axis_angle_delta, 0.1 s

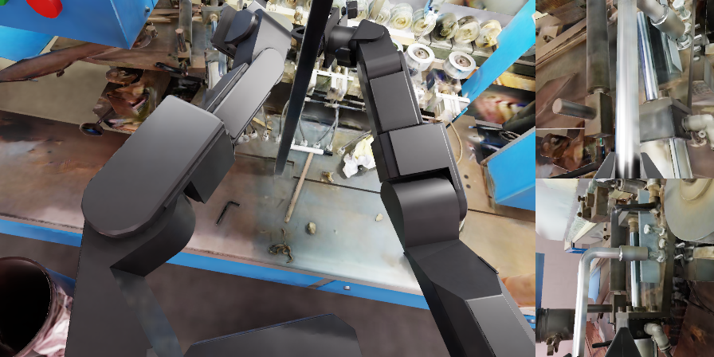R 769 -114 351, 66 70 -28, -4 -34 -94, 0. L 737 42 364, 74 29 -60, -14 -81 -57, 14. Camera 230 88 766, 42 -16 -89, -18 -98 9

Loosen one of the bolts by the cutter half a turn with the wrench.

right position: 0.0 0.0 0.0; rotation: -0.42 0.90 -0.10 0.2
left position: 0.0 0.4 0.1; rotation: 0.81 -0.08 -0.57 2.5; gripper: 0.0
